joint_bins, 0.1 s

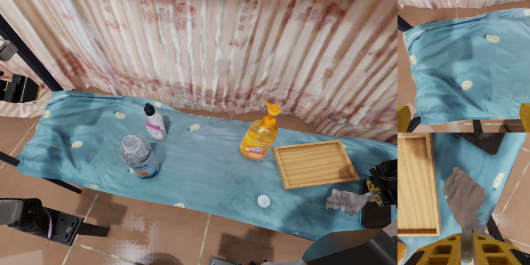R joints -41 104 107 -85 4 28, 264 -550 206, 5 -13 -99, -93 -37 0, 8. L joints 13 77 97 -82 5 12, 279 361 302, 47 1 -88, 0 -100 -1, 94. Camera 53 -167 702, 47 12 -87, 24 -97 0

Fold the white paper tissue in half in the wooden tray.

128 128 128 128 128 128 0 128 128 128 128 128 128 255
